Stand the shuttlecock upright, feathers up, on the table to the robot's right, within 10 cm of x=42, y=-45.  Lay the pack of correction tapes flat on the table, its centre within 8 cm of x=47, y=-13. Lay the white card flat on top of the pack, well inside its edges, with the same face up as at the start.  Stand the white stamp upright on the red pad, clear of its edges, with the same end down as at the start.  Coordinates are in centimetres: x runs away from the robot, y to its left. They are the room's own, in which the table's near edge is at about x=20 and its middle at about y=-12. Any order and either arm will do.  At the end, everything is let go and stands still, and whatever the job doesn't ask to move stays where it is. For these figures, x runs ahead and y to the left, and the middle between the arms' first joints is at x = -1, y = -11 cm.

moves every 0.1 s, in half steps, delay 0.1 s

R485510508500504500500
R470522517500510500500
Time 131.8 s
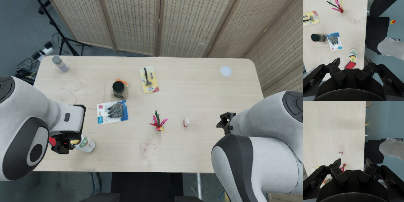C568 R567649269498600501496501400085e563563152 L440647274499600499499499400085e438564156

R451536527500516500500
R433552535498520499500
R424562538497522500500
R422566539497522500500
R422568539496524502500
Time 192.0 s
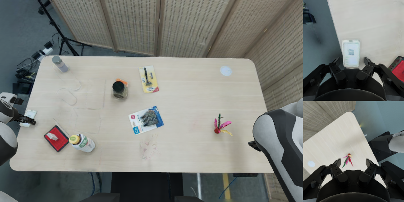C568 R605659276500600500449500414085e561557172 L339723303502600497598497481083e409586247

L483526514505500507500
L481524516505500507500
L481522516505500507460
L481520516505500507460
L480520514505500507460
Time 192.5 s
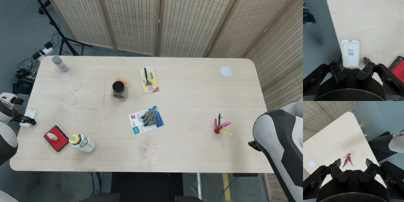C568 R605659276500600500449500414085e561557172 L340723303503600497598497481071e408586247

L477520512505500507460
L484524510503500505460
L489528509502502504460
L491530508502502504460
L493534505500500503460
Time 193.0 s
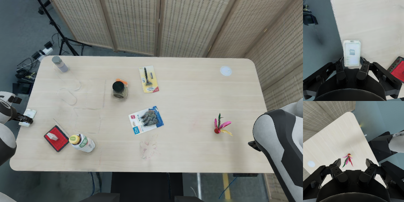C568 R605659276500600500449500414085e561557172 L337721305501600499598499481053e408586246

L493538502500500503460
L493538502500500503460
L493540502500500503460
L493540502
L500500500500500500490
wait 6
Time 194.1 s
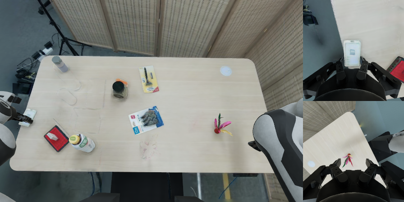C568 R605659276500600500449500414085e561557172 L338721305501600499598499481053e409585246

hold
L504480501
L510462503
L528444510500504500490
L545430515
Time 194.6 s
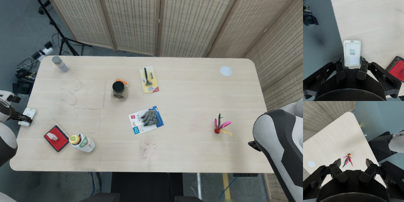C568 R605659276500600500449500414085e561557172 L339716306502600500598498480053e411583245

L567440520499510502490
L581456521499514502490
L591474522497514503490
L591484522497514503490
L590488524496514505490
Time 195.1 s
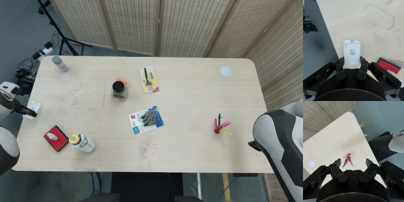C568 R605659276500600500449500414085e561557172 L354709313503600500595498470053e418578243

L587488527497516503490
L587488527499516504490
L587486527499516504490
L588486522500516506490
L588486519500516506490
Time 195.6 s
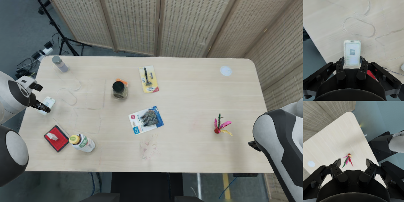C568 R605659276500600500449500414085e561557172 L370707318503600499591497459053e424575242

L589488515500516506490
L589490512502516507490
L590492508502516507490
L591492506503516505490
L591494504505516507490
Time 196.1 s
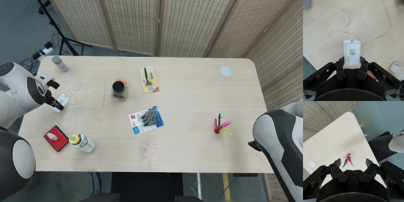C568 R605659276500600500449500414085e561557172 L390706321504600497585496447053e430572239

L591494501505516507490
L590494495505516507490
L590494492505516507490
L590496490506516508490
L590496487506516508490
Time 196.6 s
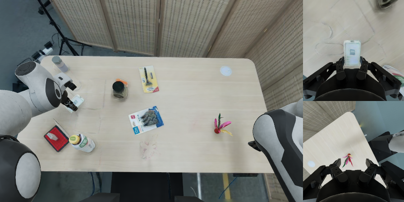C568 R605659276500600500449500414085e561557172 L406705321503600496579495438053e435569236

L591496485508516506490
L591496485508516506490
L590496487508516506490
L590496487506516505490
L590496487506516505490
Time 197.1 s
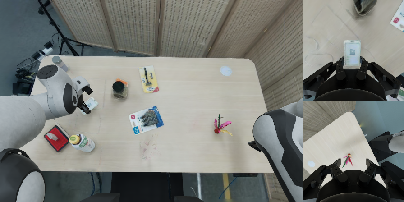C568 R605659276500600500449500414085e561557172 L426706317502600496570496429053e439567232

L591496488508516506490
L590496490509516505490
L593496489509516505490
L591496491509516505490
L590496490509516505490
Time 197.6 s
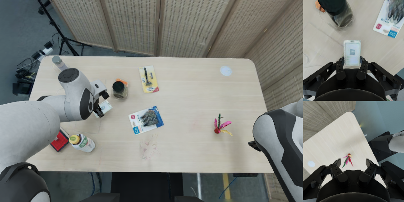C568 R605659276500600500449500414085e561557172 L442706314502600496562496422053e443565229

L591496491507516504490
L591496491507516504490
L593496492507516504490
L593498492509516505490
L593498492509516505490
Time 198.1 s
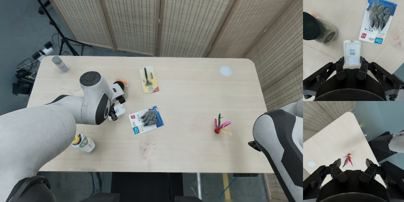C568 R605659276500600500449500414085e561557172 L460706311501600496552496415053e447565227

L593498492509516502490
L595498493509516502490
L593498495509516502490
L593500498509516502490
L597500500509516502490
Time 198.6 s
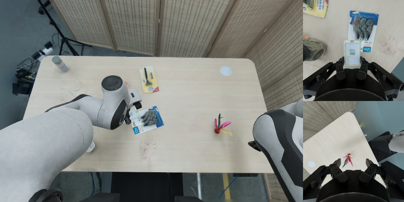C568 R605659276500600500449500414085e561557172 L478706306500600496541496409053e452565226

L593514505509516502490
L586526507509514502490
L562530513507510501490
L548544517507504501490
L540550521507500501490
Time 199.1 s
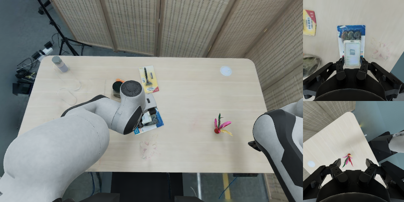C568 R605659276500600500449500414085e561557172 L491708303500600496533497406053e456566228

L536552522507498501490
L532542521507498501490
L529538522507498501490
L526534522508498499490
L524532521508498499490
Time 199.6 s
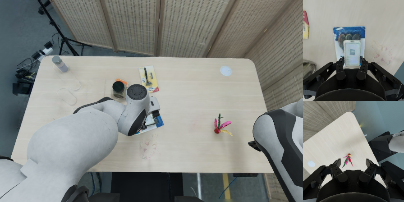C568 R605659276500600500449500414085e561557172 L494713303499600496533497406053e458569231

L524532521508498499490
L524530521508498499490
L526530519508500499490
L526530519507500501490
L523526519506498500490
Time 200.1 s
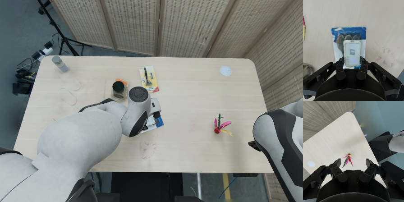C568 R605659276500600500449500414085e561557172 L495717303499600497533497405053e460570233

L522520521507498498490
L519516521507498498490
L517512520507498498490
L517512520507498498490
L517512520507498498490
L517512520507498498490
L517512520507498498490
L517512520507498498490
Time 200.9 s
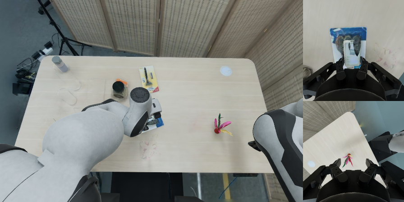C568 R605659276500600500449500414085e561557172 L496718304499600497533498406053e461572234

L514512514506498500490
L509508511
L502504507
L499500504
L497498503
